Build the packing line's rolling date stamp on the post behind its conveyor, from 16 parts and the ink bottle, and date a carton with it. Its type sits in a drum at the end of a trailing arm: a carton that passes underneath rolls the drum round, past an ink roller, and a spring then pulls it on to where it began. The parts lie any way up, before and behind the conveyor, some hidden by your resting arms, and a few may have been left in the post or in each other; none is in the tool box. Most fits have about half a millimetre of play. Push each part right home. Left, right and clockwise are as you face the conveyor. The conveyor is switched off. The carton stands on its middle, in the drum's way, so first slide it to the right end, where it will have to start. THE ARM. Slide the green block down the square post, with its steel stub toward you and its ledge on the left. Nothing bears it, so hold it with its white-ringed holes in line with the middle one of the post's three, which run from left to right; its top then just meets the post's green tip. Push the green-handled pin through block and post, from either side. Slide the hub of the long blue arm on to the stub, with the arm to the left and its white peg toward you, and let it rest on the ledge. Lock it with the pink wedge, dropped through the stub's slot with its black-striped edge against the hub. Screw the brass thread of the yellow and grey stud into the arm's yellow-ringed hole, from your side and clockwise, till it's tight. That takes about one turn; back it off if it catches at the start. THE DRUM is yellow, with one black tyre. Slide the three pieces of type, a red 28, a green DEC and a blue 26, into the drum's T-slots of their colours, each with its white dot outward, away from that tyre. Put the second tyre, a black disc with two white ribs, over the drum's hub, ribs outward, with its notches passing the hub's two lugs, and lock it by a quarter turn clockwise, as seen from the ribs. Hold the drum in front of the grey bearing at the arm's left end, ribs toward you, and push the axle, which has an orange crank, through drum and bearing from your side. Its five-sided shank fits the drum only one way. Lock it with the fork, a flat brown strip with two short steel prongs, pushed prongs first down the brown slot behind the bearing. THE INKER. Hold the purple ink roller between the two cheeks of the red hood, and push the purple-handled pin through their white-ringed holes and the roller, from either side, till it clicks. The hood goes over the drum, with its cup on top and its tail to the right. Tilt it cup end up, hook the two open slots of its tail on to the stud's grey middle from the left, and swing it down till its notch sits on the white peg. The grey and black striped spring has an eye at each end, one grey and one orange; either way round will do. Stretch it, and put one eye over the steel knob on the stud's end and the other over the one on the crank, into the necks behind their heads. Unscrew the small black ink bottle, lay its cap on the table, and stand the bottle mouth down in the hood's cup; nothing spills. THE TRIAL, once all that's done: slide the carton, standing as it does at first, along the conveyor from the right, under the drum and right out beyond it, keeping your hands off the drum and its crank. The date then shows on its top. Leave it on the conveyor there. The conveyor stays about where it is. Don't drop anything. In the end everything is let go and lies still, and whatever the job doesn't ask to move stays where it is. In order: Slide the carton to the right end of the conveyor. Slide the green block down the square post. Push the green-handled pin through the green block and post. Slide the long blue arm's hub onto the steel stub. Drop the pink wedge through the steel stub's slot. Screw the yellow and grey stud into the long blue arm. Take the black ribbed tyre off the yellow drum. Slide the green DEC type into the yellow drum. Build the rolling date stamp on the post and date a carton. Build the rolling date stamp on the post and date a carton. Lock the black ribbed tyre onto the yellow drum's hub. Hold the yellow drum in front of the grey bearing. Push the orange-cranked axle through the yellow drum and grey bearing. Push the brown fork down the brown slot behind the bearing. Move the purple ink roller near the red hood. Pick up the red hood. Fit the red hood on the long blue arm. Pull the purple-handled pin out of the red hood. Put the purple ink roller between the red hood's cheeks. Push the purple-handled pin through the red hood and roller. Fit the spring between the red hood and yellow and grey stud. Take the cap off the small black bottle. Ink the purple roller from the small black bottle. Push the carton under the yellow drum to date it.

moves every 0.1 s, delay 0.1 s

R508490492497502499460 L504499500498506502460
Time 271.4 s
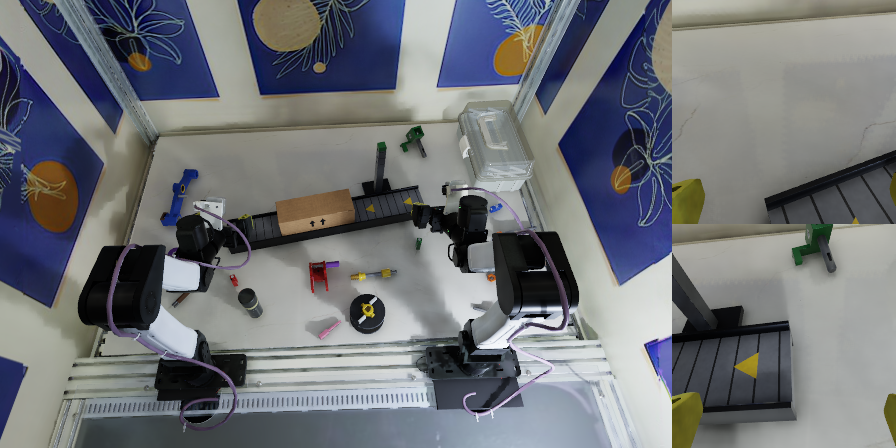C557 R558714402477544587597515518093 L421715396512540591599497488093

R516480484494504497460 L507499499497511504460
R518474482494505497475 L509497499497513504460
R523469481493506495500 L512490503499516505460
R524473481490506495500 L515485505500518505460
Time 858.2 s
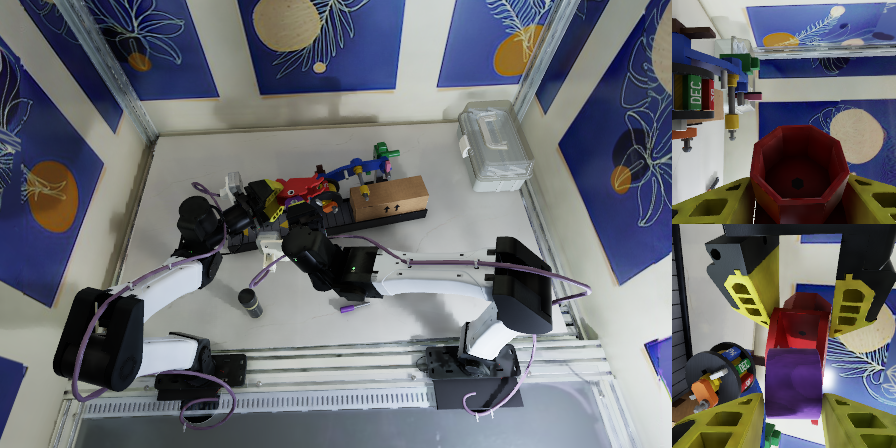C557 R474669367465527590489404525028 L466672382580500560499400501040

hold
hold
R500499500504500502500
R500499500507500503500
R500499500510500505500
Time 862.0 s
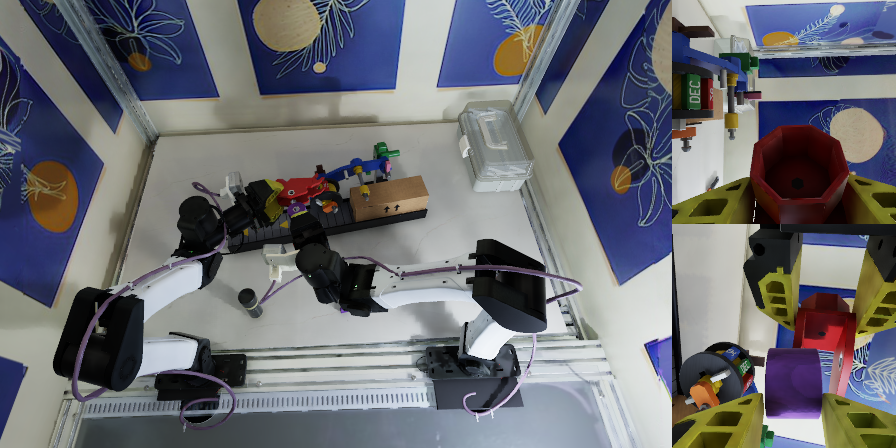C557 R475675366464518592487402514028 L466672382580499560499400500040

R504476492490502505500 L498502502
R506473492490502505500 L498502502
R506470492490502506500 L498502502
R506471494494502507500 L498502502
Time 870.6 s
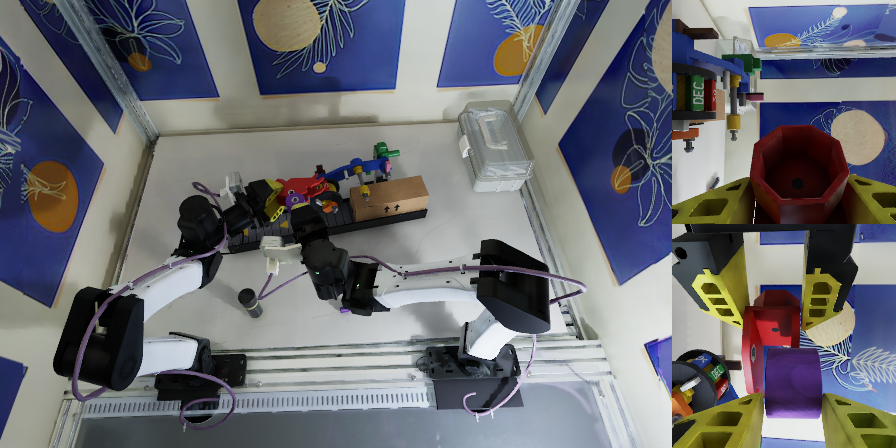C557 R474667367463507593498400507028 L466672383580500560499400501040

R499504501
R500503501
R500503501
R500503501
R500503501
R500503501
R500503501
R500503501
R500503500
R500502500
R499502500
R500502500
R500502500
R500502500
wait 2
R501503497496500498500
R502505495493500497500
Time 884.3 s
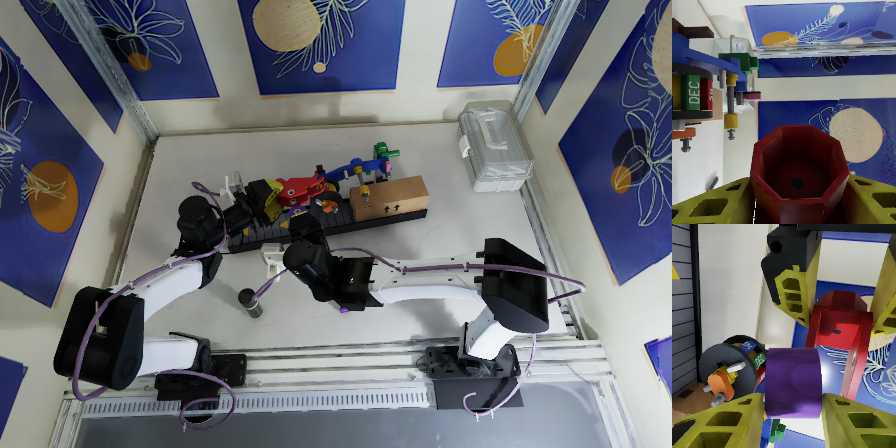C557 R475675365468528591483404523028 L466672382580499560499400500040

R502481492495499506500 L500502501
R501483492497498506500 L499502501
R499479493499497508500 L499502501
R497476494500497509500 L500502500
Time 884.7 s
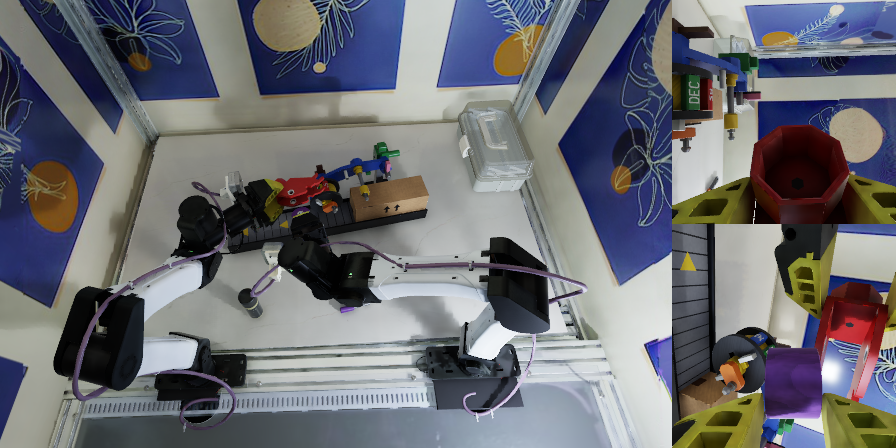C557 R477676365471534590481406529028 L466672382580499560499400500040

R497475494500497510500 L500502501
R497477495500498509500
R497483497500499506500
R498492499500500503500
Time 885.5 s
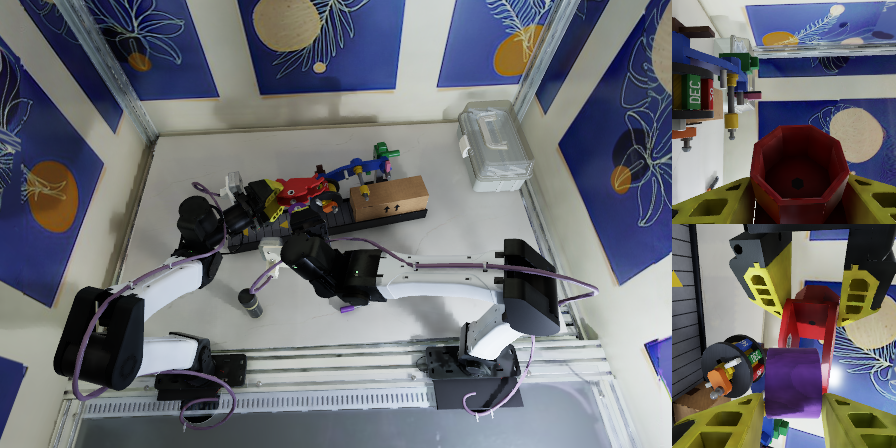C557 R476669363466531589489405529028 L466672382580499560499400500040

R500503500
R500502500
R500502500
R500502501
R500502501
R500502501
R500502501
R500502501
R500502500
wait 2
R500502500
R499502504
R499502507
R499502507
R497502508
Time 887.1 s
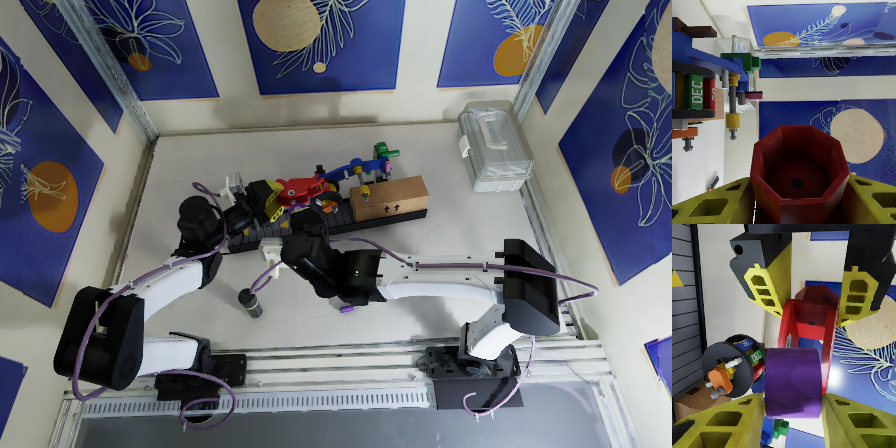C557 R476669363466531589488405529028 L466672382580500560499400501040

R496502511
R496501513
R495499514502500500500
R495496511
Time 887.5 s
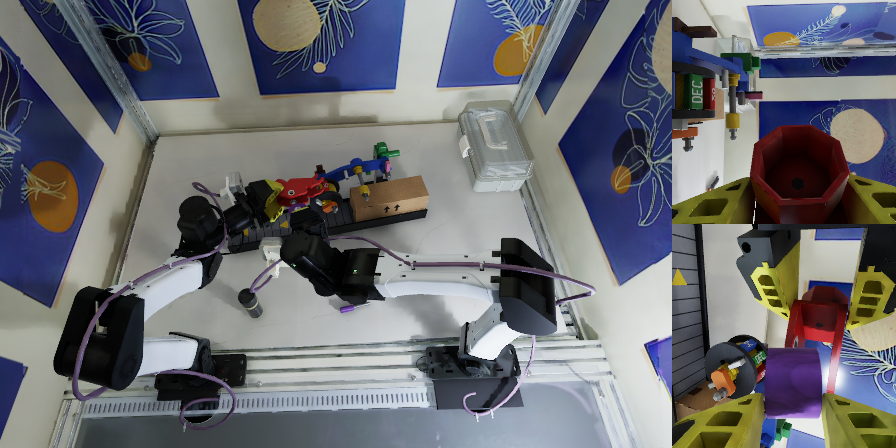C557 R476671364467533589487406530028 L466672382580500560499400501040

R494494509502499502500
R495494507
R496495507
R497495507
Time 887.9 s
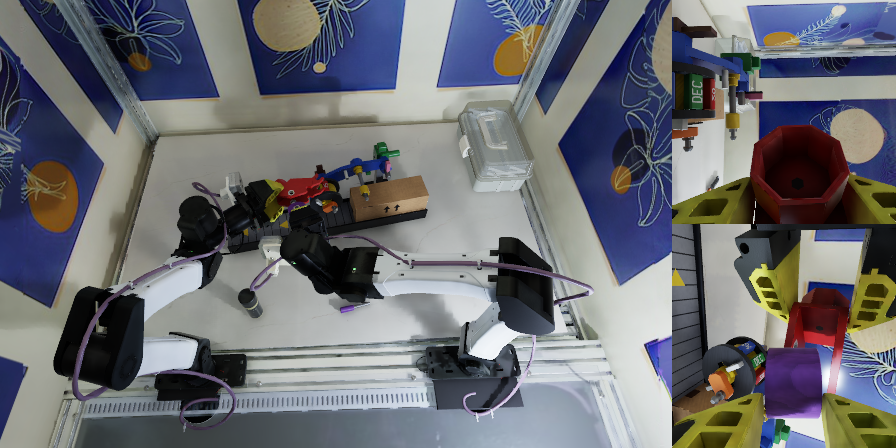C557 R475671365466532588486405529028 L466672382580500560499400501040

R497495507
R497495506
R497496503
R498497501
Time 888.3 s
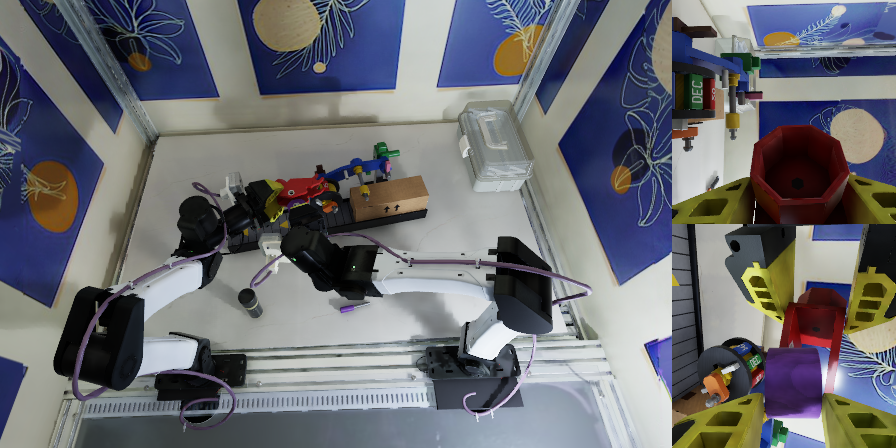C557 R475671367466531589487405529028 L466672382580500560499400501040

R499497500
hold
hold
hold
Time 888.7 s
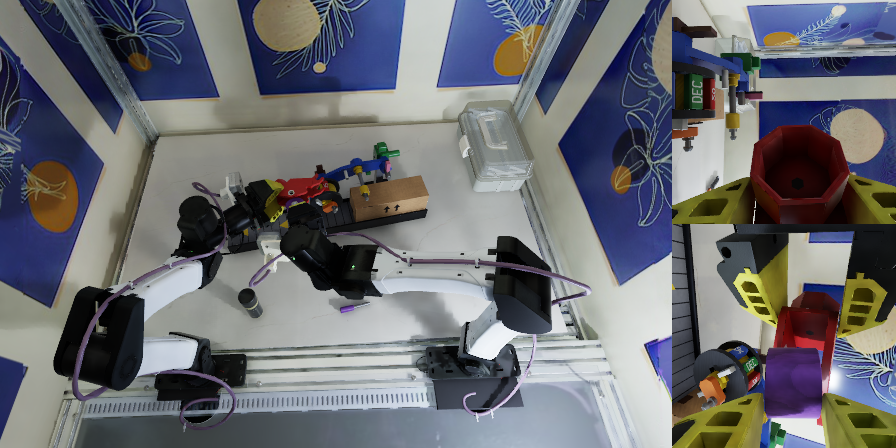C557 R474670367466531589488405528028 L466672382580500560499400501040

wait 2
R500498499501501500500
R499496498
R499495498504501501500
R499495498505501502500
R501498499505501501500
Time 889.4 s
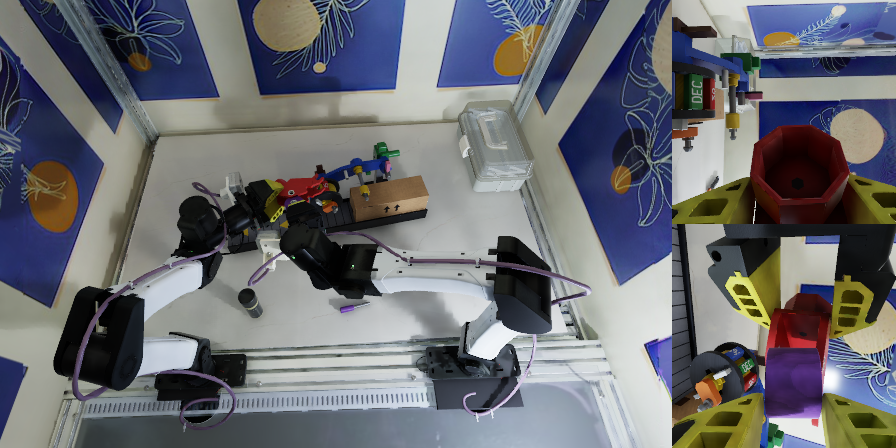C557 R474669367465530589488405527028 L466672382580500560499400501040

R502497499504502502500
R502497499504502502500
R503497499503502502500
R503497499503502502500
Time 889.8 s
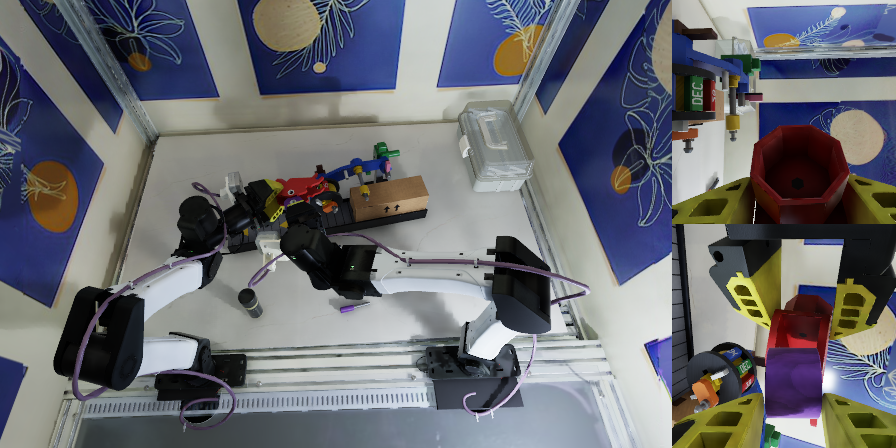C557 R474669367465529589487404526028 L466672382580500560499400501040

R503497499503502503500
R503497499503502502500
R503497499502502502500
R503497499
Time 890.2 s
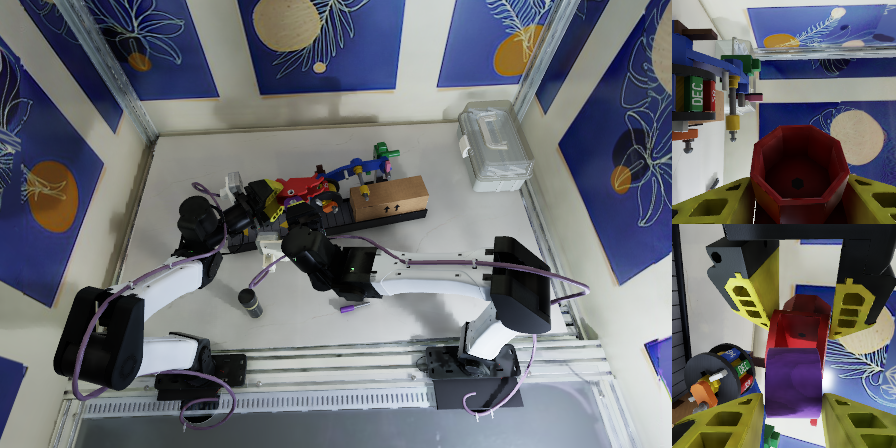C557 R474669367465527590489404524028 L466672382580500560499400501040

R502497499
R502497499
R502497500
R501498500
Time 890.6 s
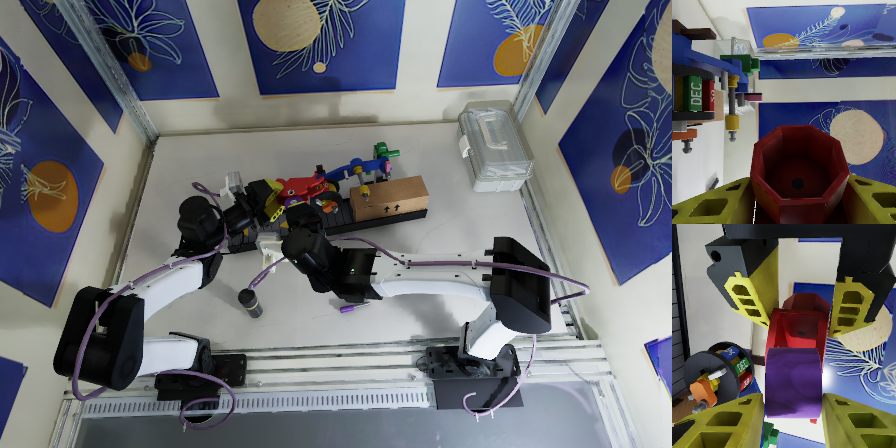C557 R474669367466526590489403523028 L466672382580500560499400501040

R501498500
R501498500
R501498500
R501498500
R501498500
R501498500
R501498500
R501498500
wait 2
R501498500
hold
R501498500503500502500
R501499500506499503500
R501499500510499504500
R500498500511498503500
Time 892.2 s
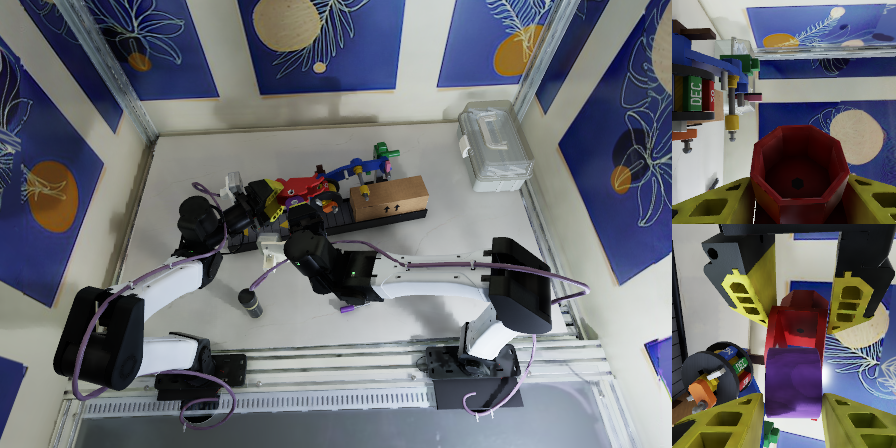C557 R475669367466522591492403521028 L466672382580500560499400501040

R497498499512498503500
R495498499513498503500
R494497500510498503500
R492497501507498502500
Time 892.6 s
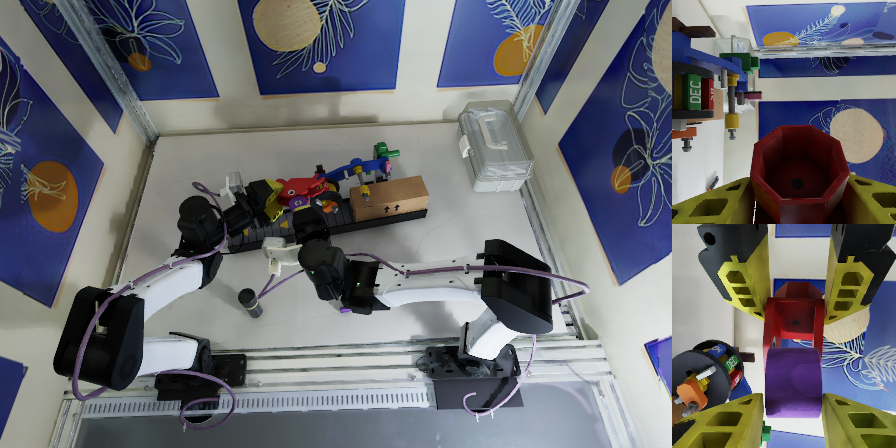C557 R476670367465512593495401511028 L466672382580500560499400501040

R491498501504498501500
R491507500502497496500
R490514499500496493500 L499498500
R489517499499495491500 L499498500
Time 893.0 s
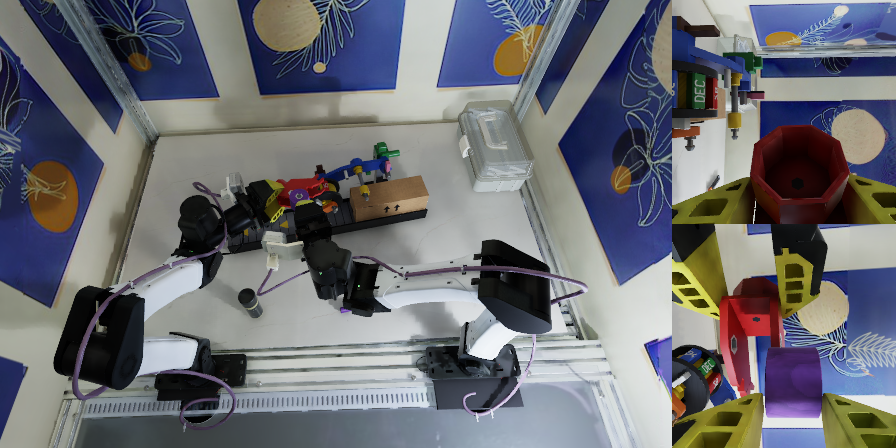C557 R477664367467503594504400505028 L466673382580501560499400502040

R489518499499495491500 L499498500
R490517499499496493500 L499498499
R492513499499496494500 L499498499
R494509499499497496500 L500498499
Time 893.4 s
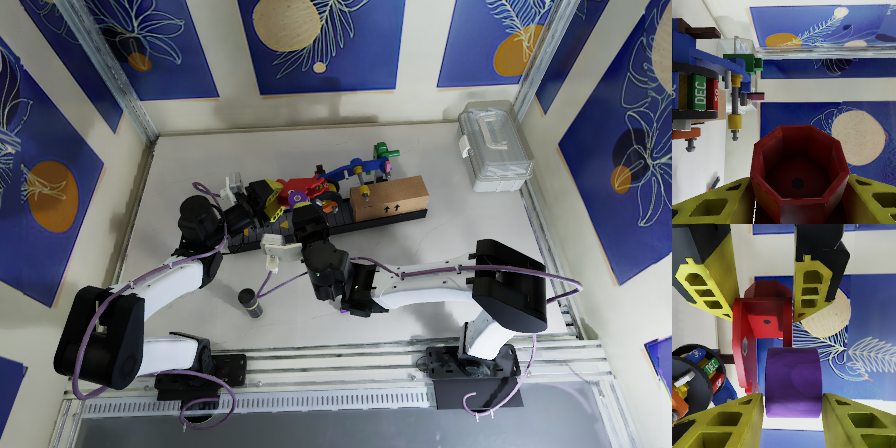C557 R476667367467505594500400505028 L466673383580501560499400502040

R497506499499498498500 L500498498
R498505499 L501498498
R499504500 L500498498
R500504500 L500498498
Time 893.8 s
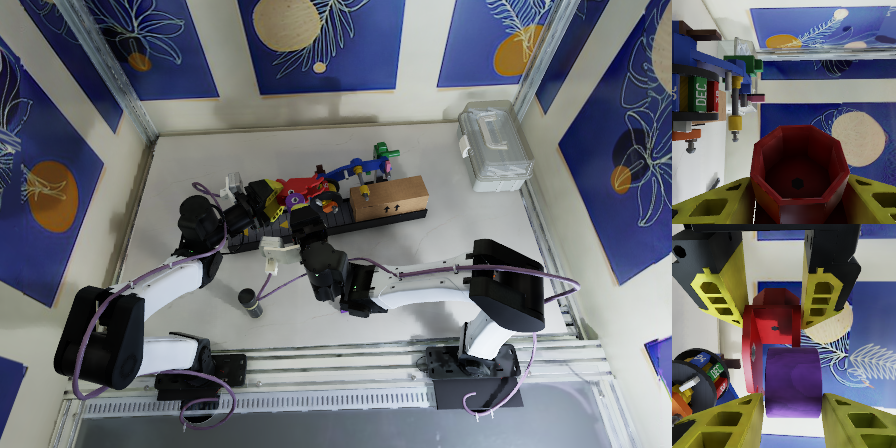C557 R474668367465505593498400505028 L466673383580501561499400502040

R500504500 L500498498
R501503500 L501498498
R501502500 L501498498
L501497499
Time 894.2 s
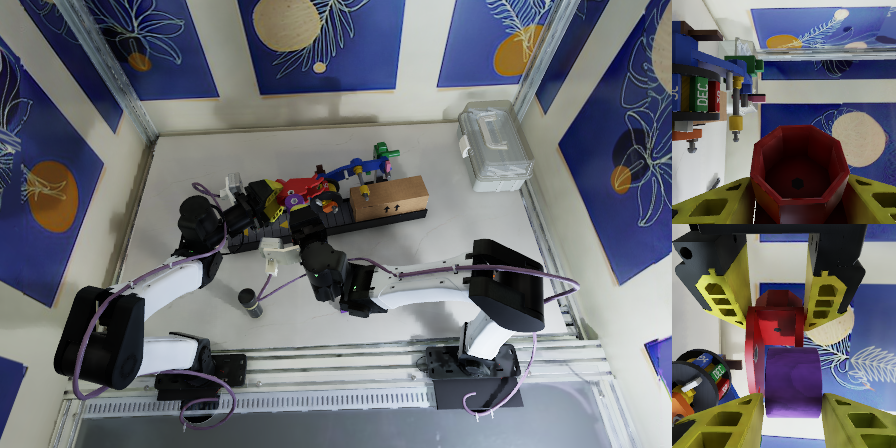C557 R474668367464506593497400505028 L466673383580501561499400502040

L501497499
L501497499
L501497499
L501497499
L501497499
L501497499
L500497499
R502502498496500498500 L500497499
R502504495493500497500 L500498499
R503502493490500496500 L500498499
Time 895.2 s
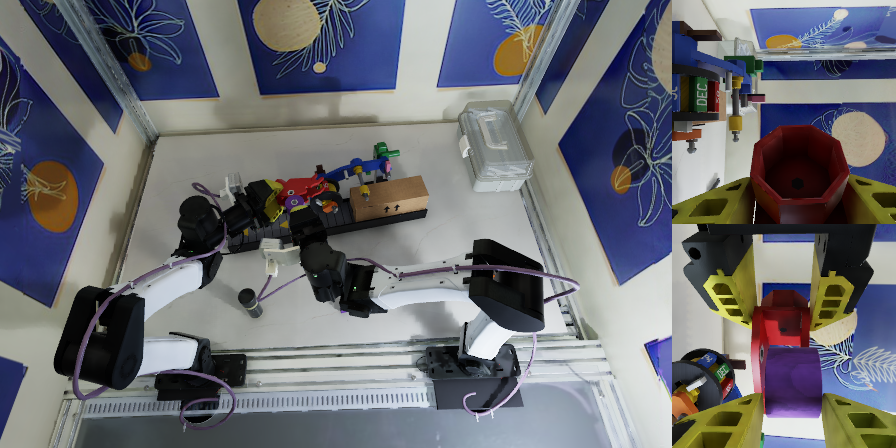C557 R474670367464509593495400508028 L466673383580500560499400502040

R503493492490500499500
R502481492490500502500 L500502501
R502474492490500504500 L499503501
R503472492490500504500 L499504502
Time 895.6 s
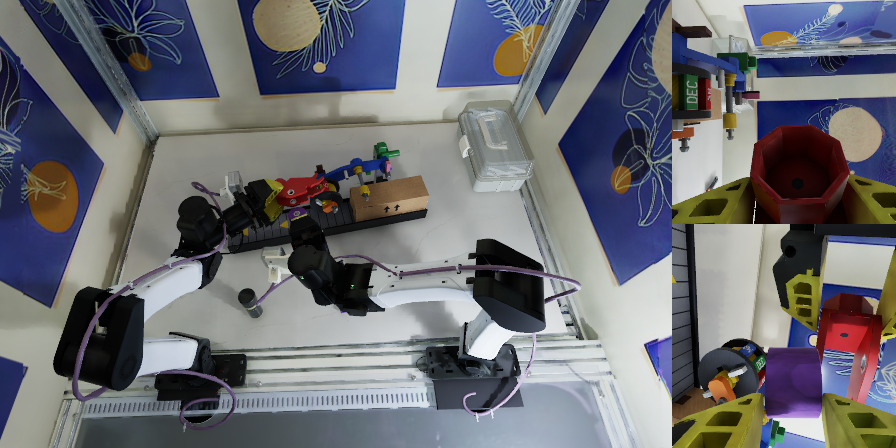C557 R475677365467523591485403519028 L466671382580499559499400500040

R503473492490500504500 L499504502
R504476493493500505500 L499504502
R504477495496500505500 L499503501
R503476496499499506500 L499503502
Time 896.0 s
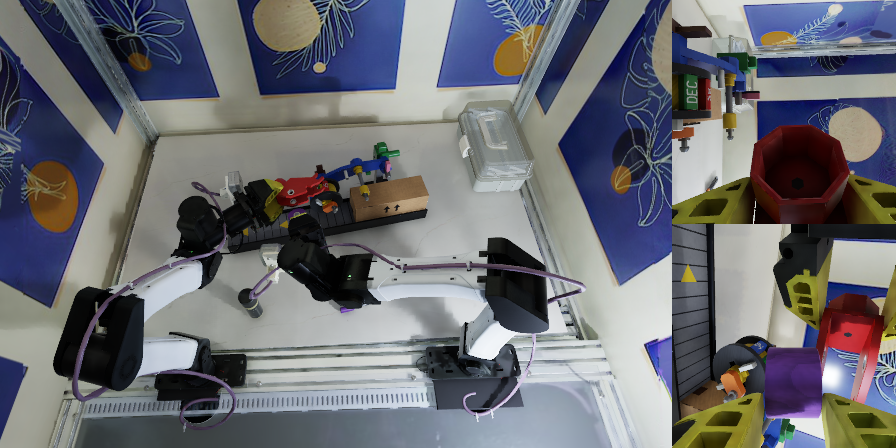C557 R475677364469533589482406529028 L466671382580499559499400500040

R501472497500499508500 L499504501
R499469498501499509500 L499503501
R499467498502500510500 L500503501
R499469499502500509500 L500503501
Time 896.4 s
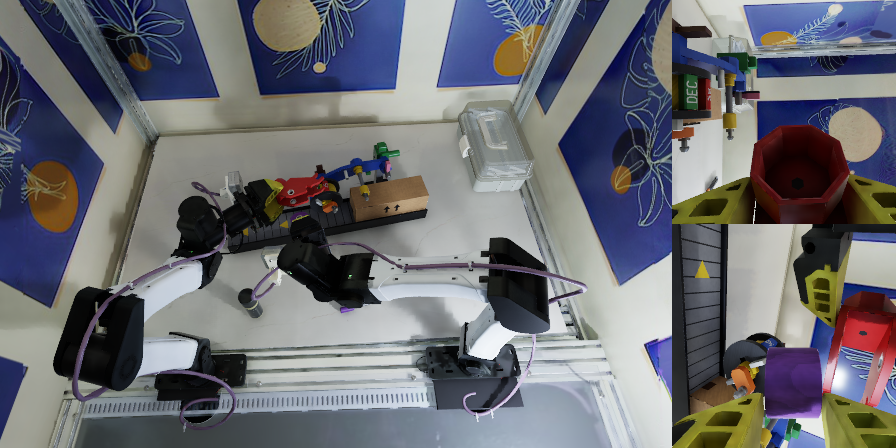C557 R476677363469536588481407531028 L466672382580499559499400500040

R499479499502500506500 L500503501
R500492500 L500502501
hold
R499503501
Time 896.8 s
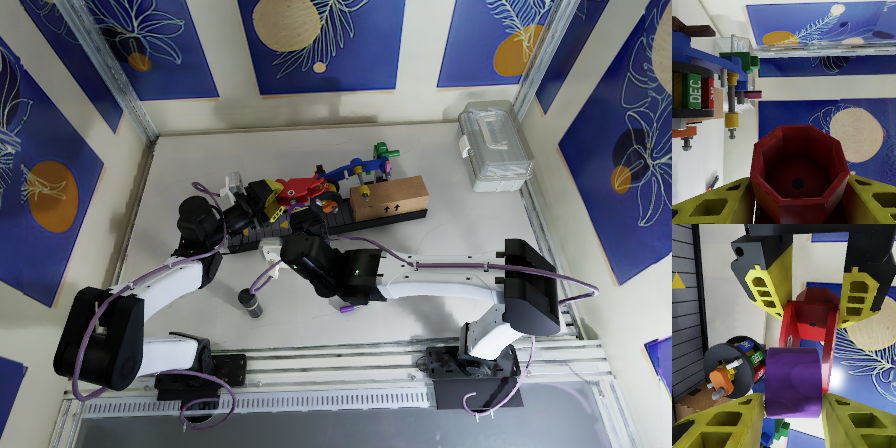C557 R476669363466532588488405530028 L466672382580500559499400501040

R499504501
R499503501
R499503501
R499503501
R499503501
R499503501
R499503501
R499503501
R500503500
R500503500
